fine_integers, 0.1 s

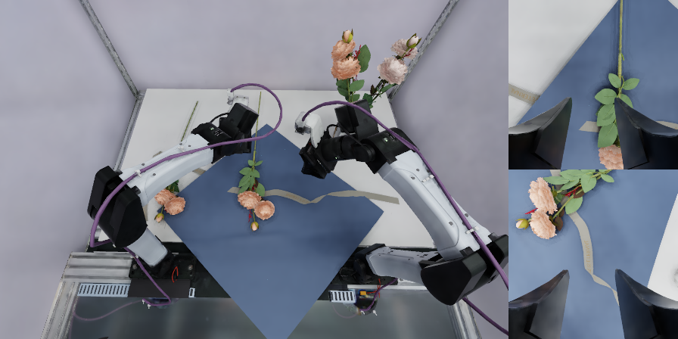R 254 -122 228, 32 62 -72, 89 -46 0, 50. L 359 86 168, 72 -3 -69, -6 -100 -1, 45. Camera -114 15 842, 49 2 -87, 3 -100 -1
25378,-12216,22831,-22234,-13427,-8953,4967,35943,8576,16823,28772,-939,12269,4465

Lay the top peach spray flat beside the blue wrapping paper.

done
